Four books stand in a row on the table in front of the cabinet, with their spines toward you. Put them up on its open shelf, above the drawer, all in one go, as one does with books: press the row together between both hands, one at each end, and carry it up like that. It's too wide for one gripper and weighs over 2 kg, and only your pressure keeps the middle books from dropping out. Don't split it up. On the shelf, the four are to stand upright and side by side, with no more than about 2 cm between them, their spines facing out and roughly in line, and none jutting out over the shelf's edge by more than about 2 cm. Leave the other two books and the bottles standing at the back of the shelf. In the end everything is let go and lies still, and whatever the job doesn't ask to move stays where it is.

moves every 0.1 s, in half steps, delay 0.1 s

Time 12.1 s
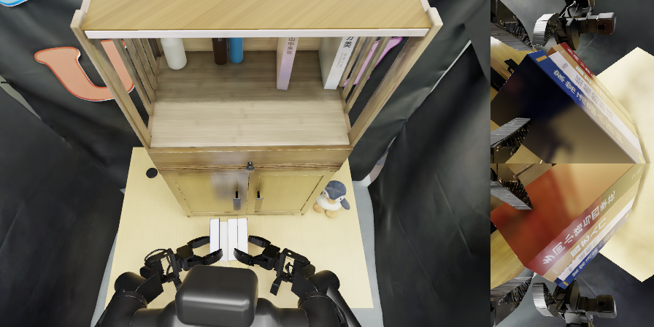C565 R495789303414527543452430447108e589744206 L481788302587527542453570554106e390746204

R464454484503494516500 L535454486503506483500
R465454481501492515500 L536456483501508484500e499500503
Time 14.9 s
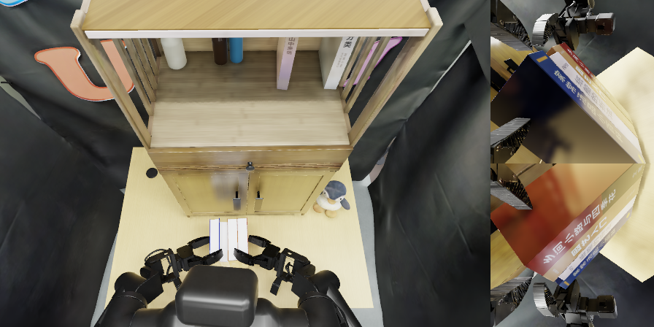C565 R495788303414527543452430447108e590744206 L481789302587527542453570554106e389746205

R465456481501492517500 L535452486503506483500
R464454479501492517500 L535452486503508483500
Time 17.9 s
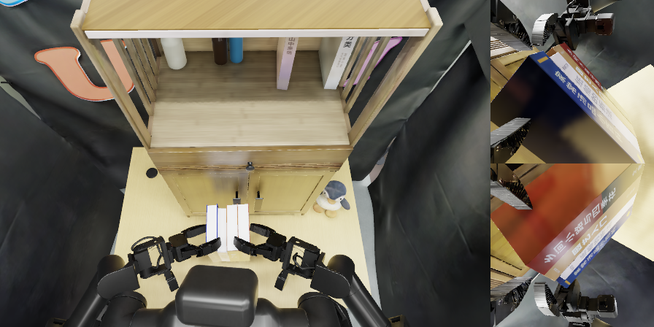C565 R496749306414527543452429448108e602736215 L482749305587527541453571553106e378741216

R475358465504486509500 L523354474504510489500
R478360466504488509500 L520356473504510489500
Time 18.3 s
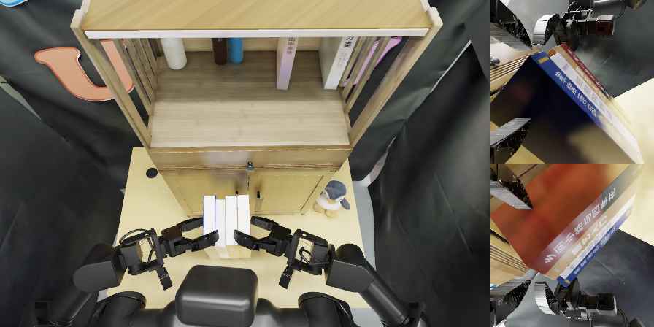C565 R496725306413526542453429448108e610727225 L482726305588527540454571553106e369733228

R481372469504490505500e531444561 L516368477506508493500e468444568
R483372473504490505500e527434558 L516368477506508493500
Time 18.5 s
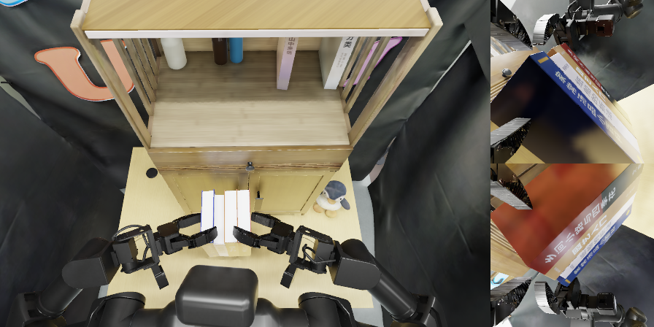C565 R496714306413526542453429448108e614721231 L482714305588527540454571553106e365727235

R484374475504490505500 L512370479505508496500
R486374476503492505500 L510370480504508494500
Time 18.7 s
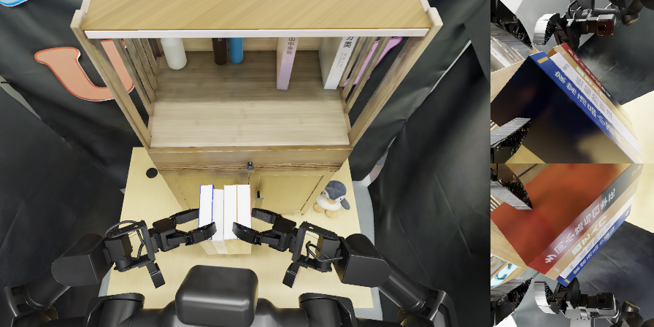C565 R496702306413526542453429447108e617714236 L482703305588527540454571553106e362718241

R490376478504492505500 L509372481506506493500
R493374481504494505500 L508370485506504493500
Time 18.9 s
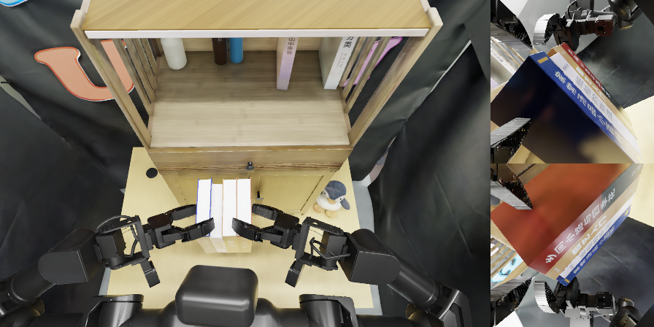C565 R496691305413526541453429447108e619704240 L482692305588527540454571553106e359707245

R496372486505496506500 L510366489506504493500
R500370491505498506500 L512366492506500493500
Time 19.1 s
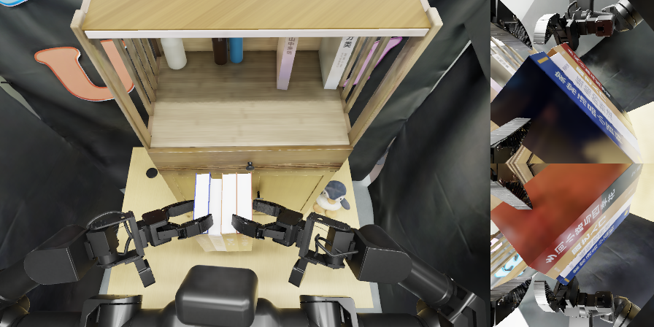C565 R496680305413526541454429447108e620694242 L482681304588527539455571553106e357695245

R501372493503498507500 L514366493506498493500
R499370494503500507500 L520366495506498493500
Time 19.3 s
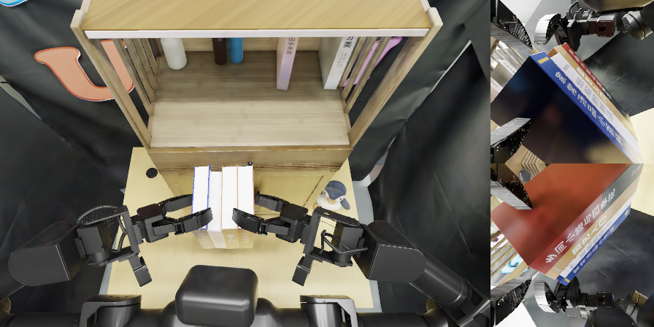C565 R497669305413526542454429447108e620685241 L483669305588526540454572553106e357681243

R499370494505502506500 L523364498507496492500
R499370489505500506500 L526362494506496490500
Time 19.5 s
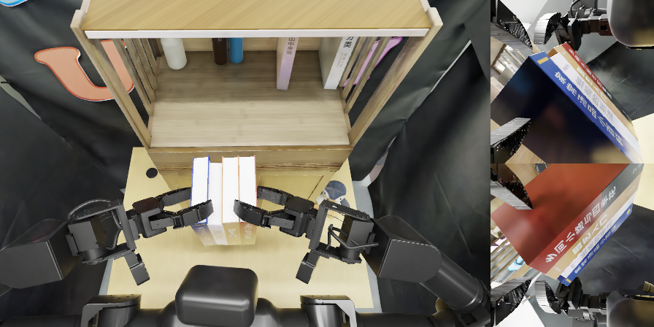C565 R498658306414525544453428448108e619676240 L484658306586526543453572551106e360668240

R500372487503500507500 L530362488506496490500
R501372488503500507500 L532362487506498490500
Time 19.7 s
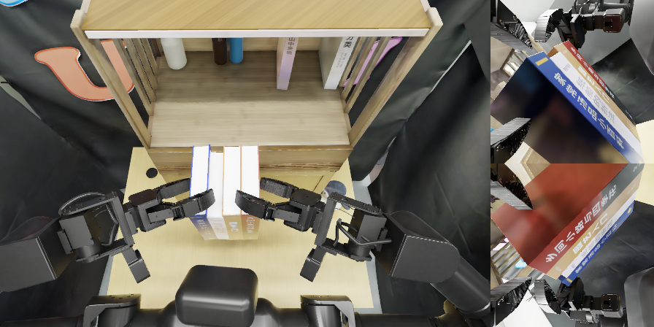C565 R500646307414524546452428449108e617668239 L485647307585525547451572550106e364658237

R503372488503498507500 L533364486506498490500
R506376499503498507500 L541372498505500491500
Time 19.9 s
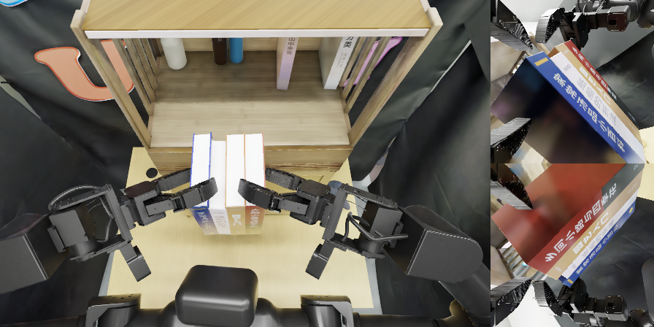C565 R502635308415523548452428450108e614661238 L487636309584524549451572549106e368650235

R510382511503498507500 L550378507506500493500
R511404519502498508500 L552400517504500494500
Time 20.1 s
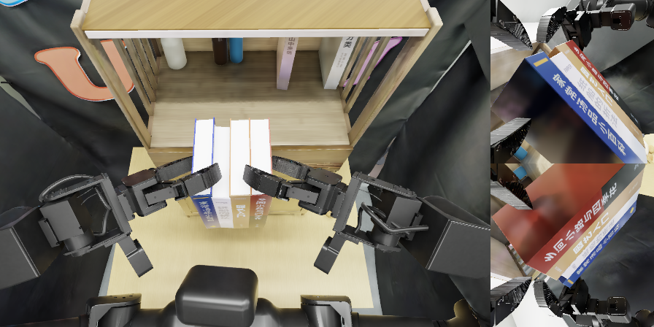C565 R504625311416523549451428450108e611654238 L490625311582523552450572547106e374642235

R509420518502496508500 L552418517504502494500
R499446507501494506500 L545444506504506494500
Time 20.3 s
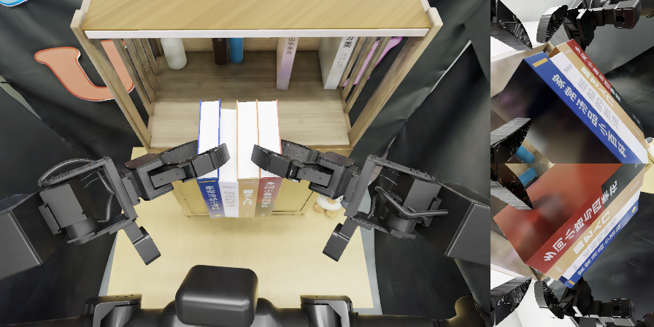C565 R508618316417522551451428451108e608650239 L493618316581523554449572546106e380636236

R489456494503494505500 L539456493503508492500e521482517
R479468479503492505500 L533466480503508492500
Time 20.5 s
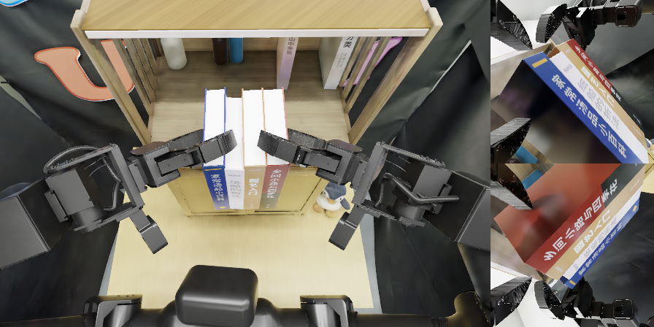C565 R510615319418522552451427452108e607647240 L495615319581523555449573546106e383633238

R473474471503490505500e497498508 L527472472504508494500
R471478467503490505500e499500507 L524474467505508496500
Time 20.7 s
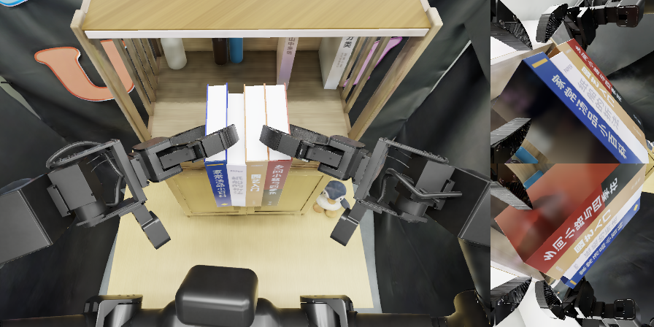C565 R510614321418522553450427453108e606647241 L496614321580522555449573545106e384633239

R472478464503490505500 L526474466505510496500
R472480464504490505500 L528476465504510494500
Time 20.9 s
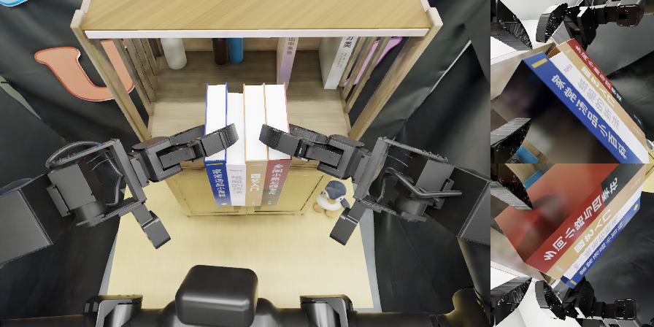C565 R510614321418522553450427453108e607647241 L496614321580522556449573545106e384633239

R472480464504488505500 L526476466504510494500
R472478464504488505500 L525474464504510494500
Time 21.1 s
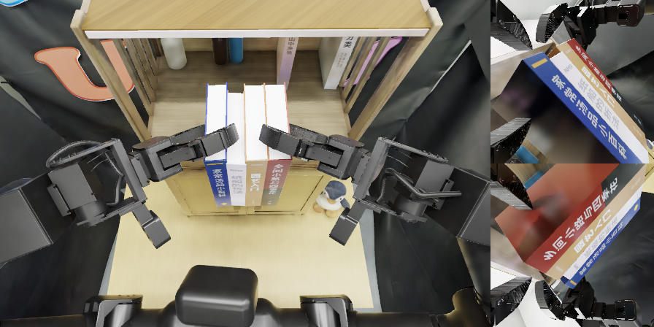C565 R510614321418522553450427453108e607647241 L496614321580522556448573545106e384632239

R471476463503488505500 L525474464504510494500
R472476464503490505500 L525474464504510494500
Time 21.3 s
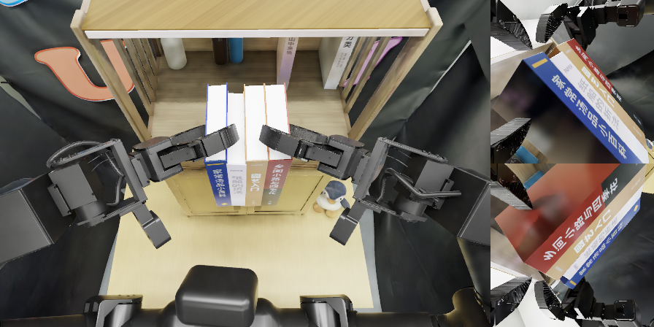C565 R510614321418522553450427453108e607647241 L496614321580522555448573545106e384632239

R472478464503490505500 L525474464504510494500
R472478464503490505500 L525474464504510494500
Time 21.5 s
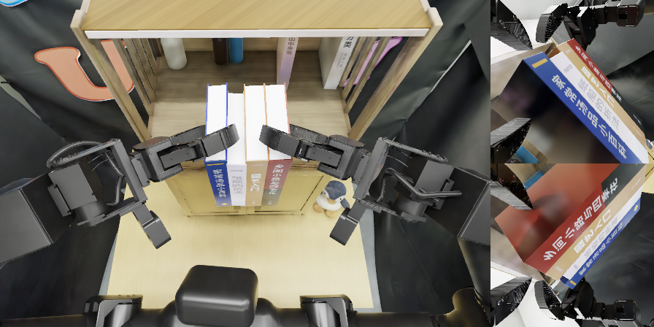C565 R510614321418522553450427453108e607647241 L496614321580522555448573545106e384632239

R471478463503488505500 L525474464504510494500
R471478463503488505500 L525474464504510494500
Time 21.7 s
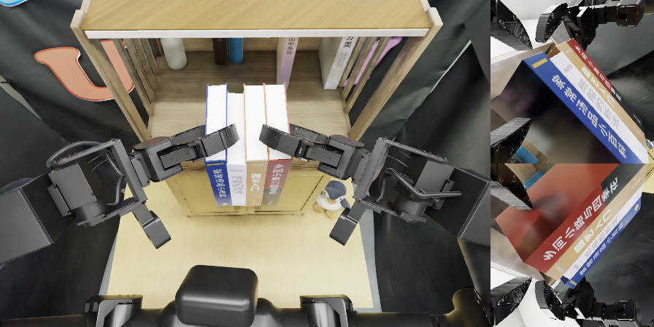C565 R510614321418522553450427453108e607647241 L496614321580522555448573545106e384632239

R471478463503488505500 L525474464504510494500
R472478469503488505500 L526474470504510494500
R472478473503490505500 L526474475504510494500
R473476484503490505500 L528472485506510493500
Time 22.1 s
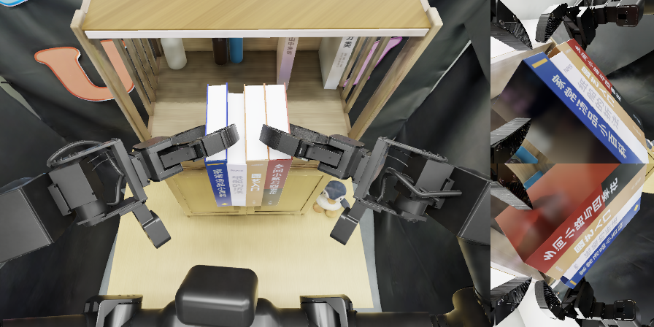C565 R510614321418522553450427453108e606647242 L496614321580523555448573545106e384632240

R473476495504490505500 L531472494506510495500
R475478507503488505500 L534474506505510496500
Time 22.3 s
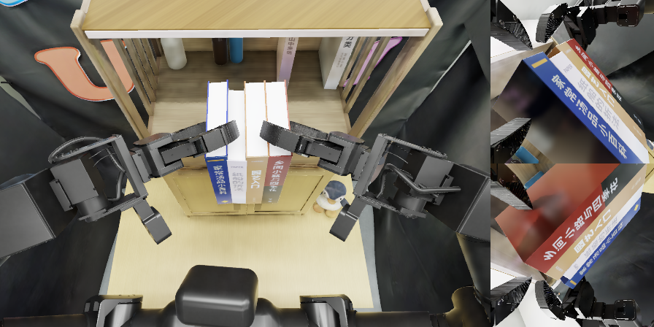C565 R511614323418522553450427453108e606647243 L496614323580522555449573545106e385632241

R474478515503488505500 L535474514504510494500
R474476524503488505500 L537472522504510494500
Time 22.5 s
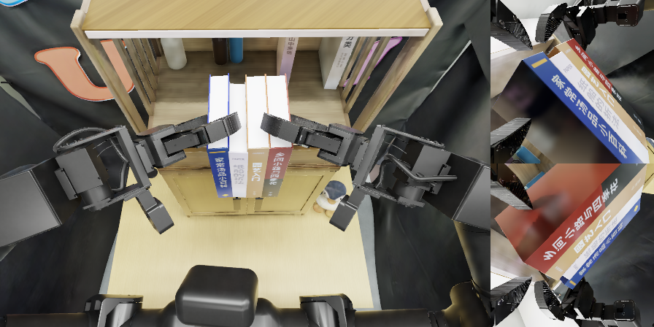C565 R511614328418522553450427453108e604645245 L497614328580523555448573545106e387631243

R472474529503488505500 L537472527504510494500
R470472530503488505500 L538472529506510493500
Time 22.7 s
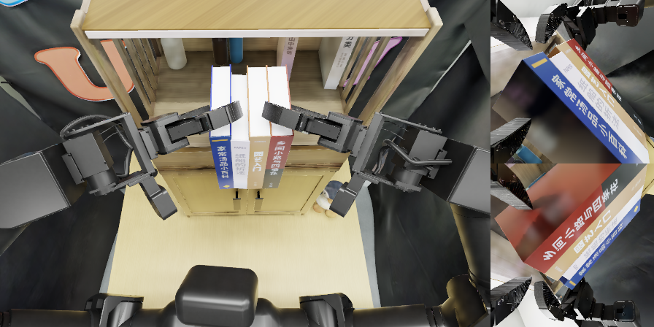C565 R512614334418522553450427453108e602643248 L497614334580523556448572545106e389629247

R465470530503488507500 L538470529505512491500
R463468529503486507500 L538470529503512492500
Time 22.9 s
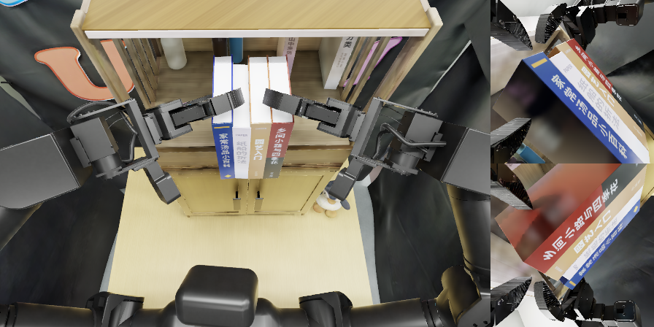C565 R513614341418522553450428453108e599641252 L498615341580523556448572545106e392629251

R460468528503486507500 L538468529504512494500
R456466528503486507500 L539468526504512494500
